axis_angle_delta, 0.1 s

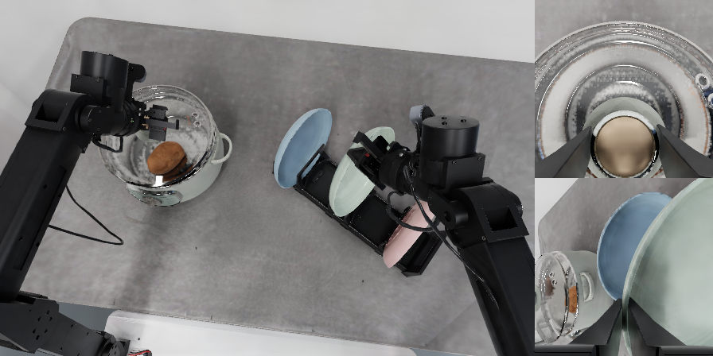R 395 -125 268, 48 53 -70, -20 -71 -68, 4. L 446 263 209, 45 -4 -89, -8 -100 0, 46. Camera 153 -2 821, 31 3 -95, 12 -99 0

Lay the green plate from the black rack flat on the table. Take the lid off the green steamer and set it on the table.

right position: 0.0 0.1 0.6; rotation: -0.24 0.95 -0.18 0.6; gripper: 0.0
left position: 0.4 -0.1 1.5; rotation: 0.01 -1.00 0.01 2.1; gripper: 0.0
